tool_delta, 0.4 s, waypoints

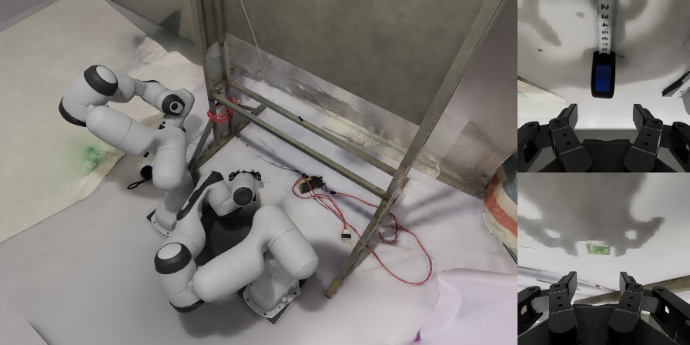R -58 1333 946, -1 64 77, -100 0 -1, 50. L -470 1290 991, -51 57 -64, 78 -1 -63, 64. Camera 1383, 0 82 58, 100 0 0

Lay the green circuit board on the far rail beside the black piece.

R501502505500501500501 L500500500500500500501
